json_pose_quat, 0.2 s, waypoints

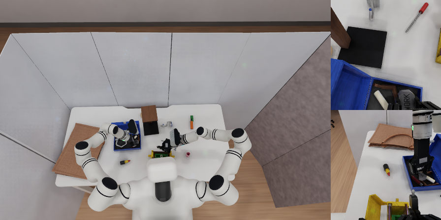R 300 3 166, 0 71 -71, 100 0 0, 4. L 382 187 59, 10 -30 -95, -95 -31 -1, 29. Camera -106 12 1395, 49 -3 -87, -3 -100 2
{"right": {"position": [0.300, 0.003, 0.166], "rotation": [0.269, -0.652, -0.655, -0.270], "gripper": 0.004}, "left": {"position": [0.382, 0.187, 0.059], "rotation": [0.091, 0.798, -0.582, 0.130], "gripper": 0.029}}

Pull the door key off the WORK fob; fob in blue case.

{"right": {"position": [0.300, 0.002, 0.165], "rotation": [0.268, -0.653, -0.655, -0.270], "gripper": 0.000}, "left": {"position": [0.381, 0.186, 0.050], "rotation": [0.091, 0.800, -0.578, 0.130], "gripper": 0.000}}
